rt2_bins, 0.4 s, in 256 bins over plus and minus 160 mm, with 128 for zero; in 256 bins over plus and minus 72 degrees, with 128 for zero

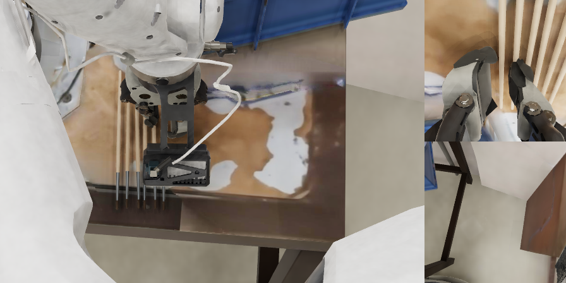R 455 -237 298, 81 13 -57, 17 -99 1, 120. L 376 235 13, 0 -1 -100, -9 100 -1, 11. Camera -16 200 845, 40 -3 -92, 7 -100 6

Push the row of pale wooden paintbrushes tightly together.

0 128 128 128 128 128 128 0 128 128 135 128 128 128 233
